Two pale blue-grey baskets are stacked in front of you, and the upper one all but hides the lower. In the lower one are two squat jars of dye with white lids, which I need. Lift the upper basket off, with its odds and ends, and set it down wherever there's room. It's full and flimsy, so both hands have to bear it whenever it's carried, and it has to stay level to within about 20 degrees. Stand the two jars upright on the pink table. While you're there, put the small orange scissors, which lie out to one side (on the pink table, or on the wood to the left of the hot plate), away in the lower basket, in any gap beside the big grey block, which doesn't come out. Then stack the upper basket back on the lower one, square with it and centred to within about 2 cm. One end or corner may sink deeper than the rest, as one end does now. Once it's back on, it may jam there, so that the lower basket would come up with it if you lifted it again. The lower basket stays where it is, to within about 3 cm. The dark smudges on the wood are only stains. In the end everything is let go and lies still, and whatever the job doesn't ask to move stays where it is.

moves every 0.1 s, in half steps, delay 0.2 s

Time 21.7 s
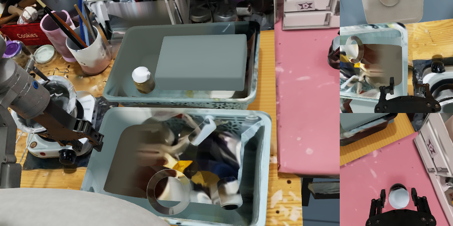C555 R549659381460589521547500588054e569581289 L430649331520598497404521517040e347560309

R478420503
R438444505502496498500
R406474504
R373494502500494498500
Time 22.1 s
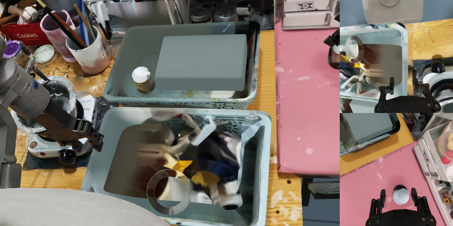C555 R543647382460589522548500588054e569577288 L430649331520598497404521517040e347560309

R363498502500494498500
R359500502498494498500
R361502500498494498500
R359502502500494498500
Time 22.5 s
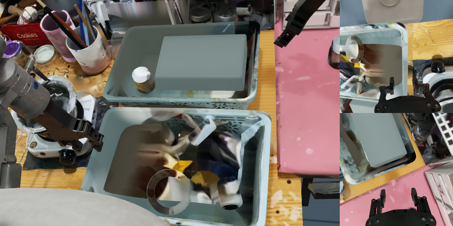C555 R517646383461590520546500589054e566577293 L430649331520598497404521517040e347560309

R359504500500494498500e449530550
R359504500498494498496e439532553
R359504500
R359504502500496498500
